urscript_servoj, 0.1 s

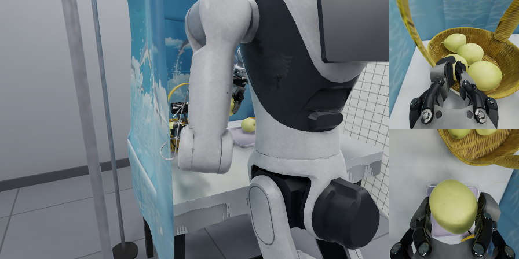R joints -15 -54 11 -95 -29 -36 67, 433 -63 168, 10 32 -94, 99 8 14, 82. L joints 101 -78 -70 -97 81 15 7, 437 177 108, 98 -10 -15, -10 -99 -1, 0. Camera -563 546 507, 85 -38 -35, -41 -91 0
servoj([-0.2565, -0.9436, 0.1967, -1.6583, -0.5132, -0.6257, 1.1742]) # right
rq_move(81) # right
servoj([1.7574, -1.3641, -1.2205, -1.6940, 1.4118, 0.2613, 0.1272]) # left
rq_move(255) # left

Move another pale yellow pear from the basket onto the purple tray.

servoj([-0.2713, -0.8254, 0.2210, -1.7091, -0.4881, -0.6388, 1.1425]) # right
rq_move(168) # right
servoj([1.7584, -1.3644, -1.2205, -1.6912, 1.4108, 0.2616, 0.1232]) # left
